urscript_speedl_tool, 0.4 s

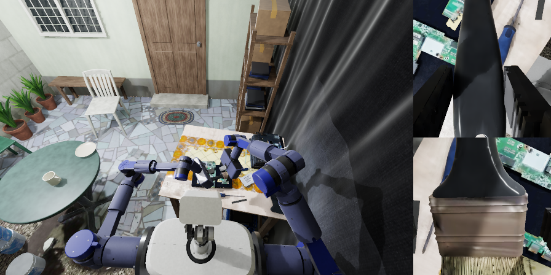R 105 928 540, -23 97 -10, -38 1 93, 65. L 13 907 500, 39 91 16, 38 0 -92, 26. Camera 1096, 0 74 67, 100 0 0

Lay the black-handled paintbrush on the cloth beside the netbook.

speedl(in_tool([-0.001, -0.001, -0.030, 0.00, 0.00, 0.00]), a=5) # right
rq_move(38) # right
speedl(in_tool([0.000, 0.000, 0.000, 0.00, 0.00, 0.00]), a=5) # left
rq_move(255) # left
